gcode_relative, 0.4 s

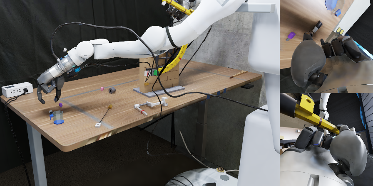R 465 -19 464, -74 65 17, -22 -47 85, 19, tips -77 -149 222, -76 -177 223, -38 -138 130, -17 -140 127, 0 -149 119. L 612 624 62, -13 4 -99, 29 96 0, 38, tips -58 147 220, -59 197 221, -22 149 125, -2 151 121, 15 158 110. Camera -520 1135 496, 69 -64 -32, -68 -73 0

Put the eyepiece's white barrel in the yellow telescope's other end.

T1 G91 G1 X0.0 Y0.0 Z0.0 A0.0 B0.0 C0.0 S0.0
T2 G91 G1 X-19.3 Y5.1 Z-21.6 A-0.6 B0.1 C0.9 S37.4
